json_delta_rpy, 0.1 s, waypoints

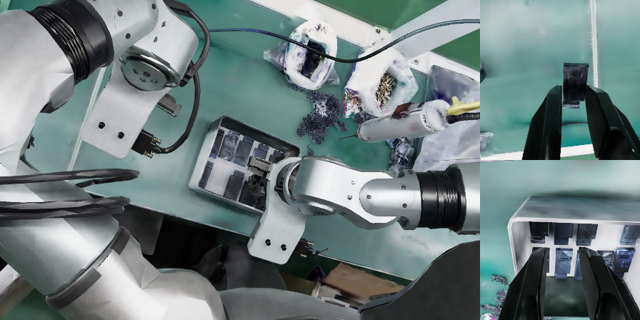R 168 -3 54, 1 -1 -100, 4 100 -1, 23. L 222 201 91, 0 3 -100, 15 99 3, 18. Camera 72 229 689, 18 -28 -94, 28 -90 32

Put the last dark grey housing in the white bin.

{"right": {"position": {"x": -1.7, "y": -6.8, "z": 50.7}, "rotation": {"roll": 0.1, "pitch": 1.6, "yaw": -0.5}, "grip": 0.27}, "left": {"position": {"x": -27.0, "y": -75.0, "z": 3.1}, "rotation": {"roll": -1.7, "pitch": 1.1, "yaw": -1.1}, "grip": 0.14}}
